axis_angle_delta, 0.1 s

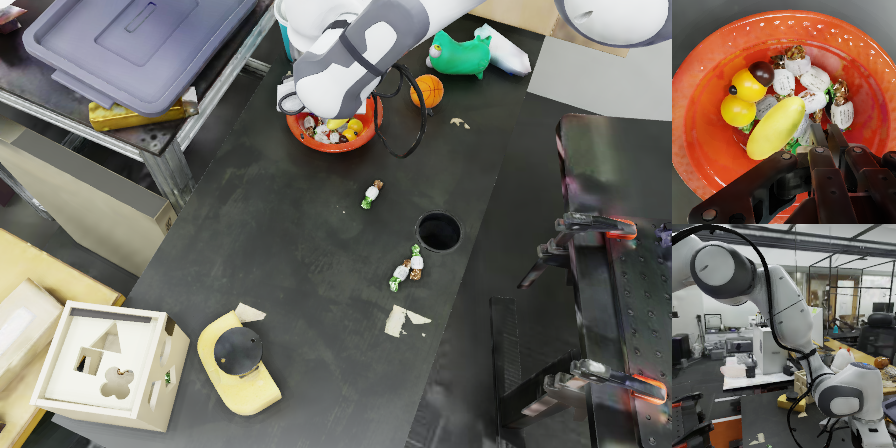R 564 -392 57, 1 -12 -99, 100 3 0, 8. Camera 503 243 868, 2 -45 -89, -100 -7 1

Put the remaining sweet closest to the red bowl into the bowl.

position: 0.6 0.3 -0.6; rotation: 0.84 0.08 -0.53 1.6; gripper: 0.0
